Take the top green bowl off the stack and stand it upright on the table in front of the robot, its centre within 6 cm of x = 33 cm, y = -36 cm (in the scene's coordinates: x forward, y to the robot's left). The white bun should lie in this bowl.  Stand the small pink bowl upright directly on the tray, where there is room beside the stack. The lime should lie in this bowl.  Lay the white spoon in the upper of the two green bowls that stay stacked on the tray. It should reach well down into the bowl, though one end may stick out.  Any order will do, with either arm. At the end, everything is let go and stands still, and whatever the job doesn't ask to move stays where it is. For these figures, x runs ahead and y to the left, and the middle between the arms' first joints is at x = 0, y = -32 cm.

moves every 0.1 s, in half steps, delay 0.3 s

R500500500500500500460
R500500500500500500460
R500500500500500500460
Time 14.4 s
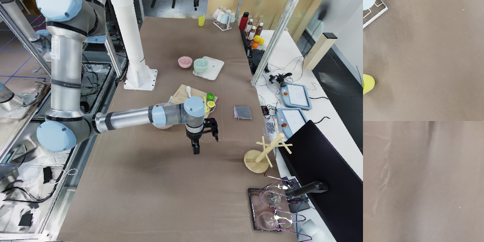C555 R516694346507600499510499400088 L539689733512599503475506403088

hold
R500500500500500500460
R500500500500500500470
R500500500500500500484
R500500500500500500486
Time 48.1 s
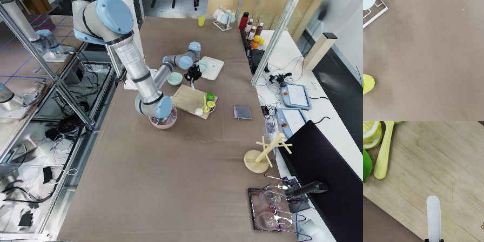C555 R522727504499600500401499484014 L539689733512599503475506403088

R539402574
R527432550
R518456531
R513474515
R508486506
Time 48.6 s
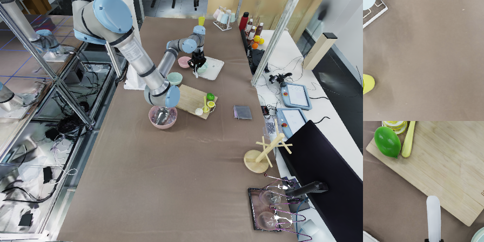C555 R528710517500600500401499484014 L539689733512599503475506403088

R506490502
R506494500
R504498498
hold
hold
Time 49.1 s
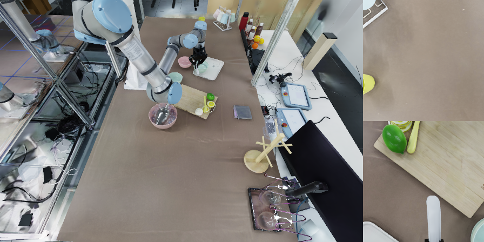C555 R529707519500600500401500484014 L539689733512599503475506403088

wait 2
R502506504
R513514517496498498490
R530528538490494497490
R546540563484490493490
R560552591475486491490
R567560608469482490490
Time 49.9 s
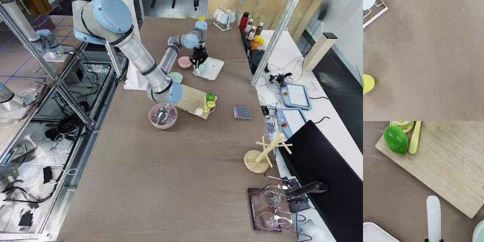C555 R531708520500600499401500484014 L539689733512599503475506403088

R570560624465480488490
R568556634461478488490
R560546637459476488490
R550534635459474488490
R538520628461472488490
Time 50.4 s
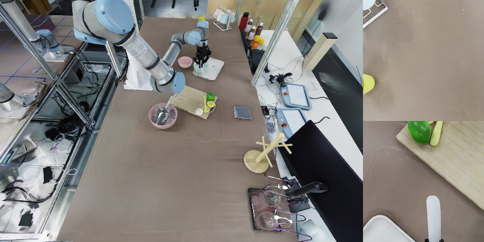C555 R541717534506599485403502476014 L539689733512599503475506403088

R525508617463474490490
R514498601467476492490
R507492584472478494490
R502490562480484495490
R499490542486488497490
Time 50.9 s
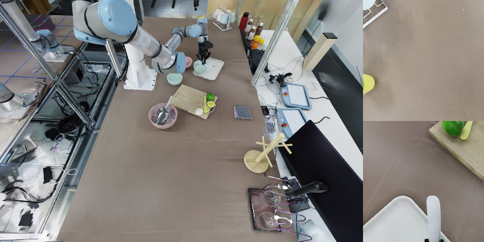C555 R548721552515593466407502463014 L539689733512599503475506403088

R496494526492494498490
R495496516
R495496510
R494498508
R494498506
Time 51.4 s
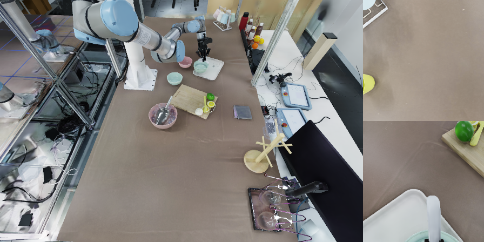C555 R549720559519589459410500457014 L539689733512599503475506403088

R496498504
hold
hold
hold
hold
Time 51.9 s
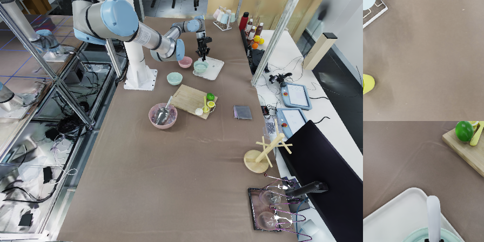C555 R548720560520589459410500457014 L539689733512599503475506403088

R500512500
R500524500
R500536500
R500536500
R500538500
R500538500
R500538500
R500538500
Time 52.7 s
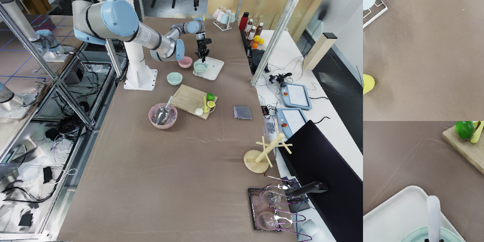C555 R548724560519589459410499457014 L539689733512599503475506403088

R500536500
R500534500
R500530500
R500528500
R500524502
